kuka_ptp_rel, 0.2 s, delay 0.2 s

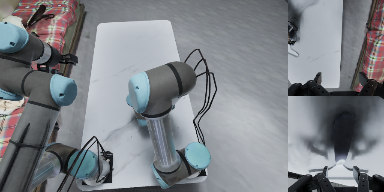R joints 110 -60 137 -201 -129 43, 482 -111 36, 63 -44 -65, 57 82 0, 61. L joints 72 -127 111 -104 -81 -16, 378 307 433, 51 0 -86, 0 100 0, 88. Camera -138 -11 961, 52 -3 -85, -7 -100 -1

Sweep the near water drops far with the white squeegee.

R: PTP_REL {A1 0.05, A2 0.39, A3 -0.14, A4 -0.21, A5 -0.03, A6 0.05}
R: GRIP(45.4)
